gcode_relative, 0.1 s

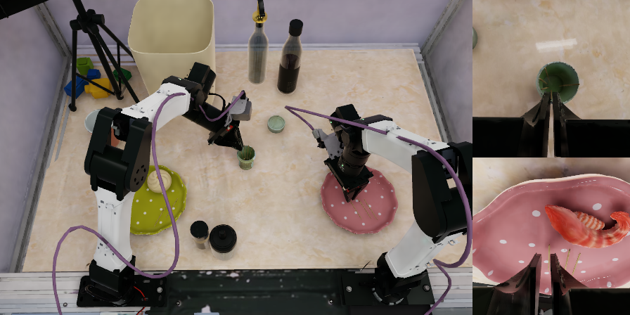R 230 -248 32, -2 0 -100, 43 -90 -1, 8. L 352 28 80, -21 -82 -53, -98 17 13, 0. Camera -159 30 953, 48 1 -88, -1 -100 -1

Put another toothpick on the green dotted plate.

T1 G91 G1 X8.1 Y12.7 Z11.5 A1.8 B-2.7 C3.4 S7.4
T2 G91 G1 X-0.3 Y-0.2 Z1.7 A-0.1 B-0.2 C0.0 S0.0
